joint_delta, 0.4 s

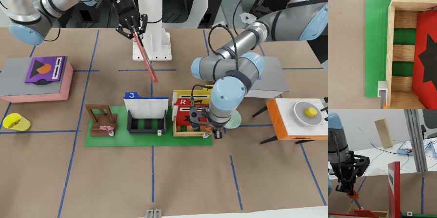R joints 7 -60 131 -80 43 66, 379 -36 379, 79 36 -49, 24 -92 -29, 6. L joints -54 -141 -77 -76 -116 49, 663 262 177, 1 21 -98, -100 4 0, 4. Camera 853 14 801, -42 6 -91, 5 100 4

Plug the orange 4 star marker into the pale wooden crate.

R500500500500500500494 L509506513473507488497
